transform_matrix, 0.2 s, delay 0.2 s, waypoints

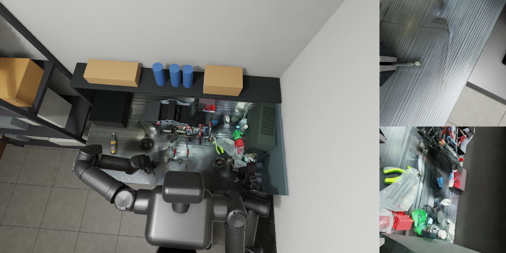R 257 -326 222, 79 23 -57, 26 -97 -3, 107. L 184 238 24, -1 1 -100, -43 90 1, 5. Camera 65 -19 1357, 32 1 -95, 8 -100 2
right matrix: 0.563 0.255 0.786 0.257 0.122 -0.966 0.227 -0.326 0.818 -0.032 -0.575 0.222; gripper: 0.107
left matrix: -0.904 -0.427 -0.010 0.184 -0.427 0.904 0.007 0.238 0.006 0.011 -1.000 0.024; gripper: 0.005

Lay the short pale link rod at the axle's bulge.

left matrix: -0.904 -0.427 -0.005 0.187 -0.427 0.904 0.000 0.206 0.004 0.002 -1.000 0.095; gripper: 0.000
